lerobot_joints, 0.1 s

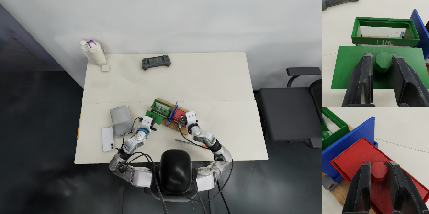R joints -44 -46 23 -24 85 47 -43, 345 -71 128, 78 30 -55, 36 -93 1, 16. L joints -23 52 -5 -36 -71 46 27, 325 108 142, 84 -35 -41, -38 -93 2, 16. Camera 36 51 1104, 34 2 -94, 3 -100 -1
{"right_j1.pos": -44.2, "right_j2.pos": -46.3, "right_j3.pos": 23.3, "right_j4.pos": -23.9, "right_j5.pos": 85.2, "right_j6.pos": 46.7, "right_j7.pos": -43.2, "right_grip.pos": 20, "left_j1.pos": -23.2, "left_j2.pos": 52.0, "left_j3.pos": -5.5, "left_j4.pos": -35.9, "left_j5.pos": -71.2, "left_j6.pos": 46.2, "left_j7.pos": 26.9, "left_grip.pos": 20}

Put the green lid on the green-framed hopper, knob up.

{"right_j1.pos": -44.1, "right_j2.pos": -46.5, "right_j3.pos": 23.5, "right_j4.pos": -23.6, "right_j5.pos": 85.9, "right_j6.pos": 47.2, "right_j7.pos": -43.4, "right_grip.pos": 0, "left_j1.pos": -39.5, "left_j2.pos": 49.9, "left_j3.pos": -10.4, "left_j4.pos": -26.1, "left_j5.pos": -80.3, "left_j6.pos": 55.7, "left_j7.pos": 33.6, "left_grip.pos": 0}
